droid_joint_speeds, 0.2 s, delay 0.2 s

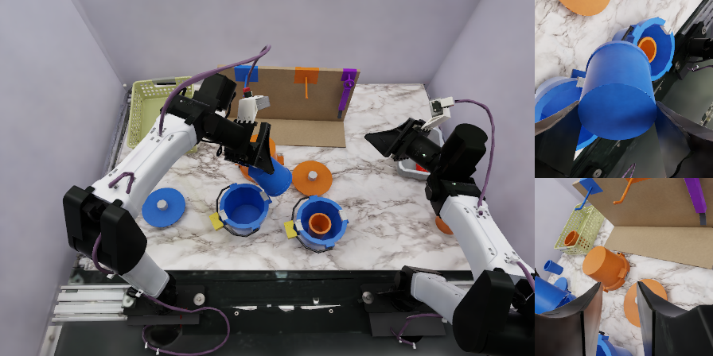R joints -10 63 38 17 -44 30, 342 -230 254, 82 57 -12, 40 -70 -59, 35. L joints -26 94 89 -55 38 -7, 278 56 231, 8 -71 -70, -52 -63 58, 71. Camera -109 44 852, 49 -1 -87, -1 -100 0

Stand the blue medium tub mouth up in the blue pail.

[0.19, 0.14, -0.30, 1.23, -0.24, 0.82, 0.62, 0.06, 0.12, -0.33, 1.14, 0.52, -0.68, 0.66]
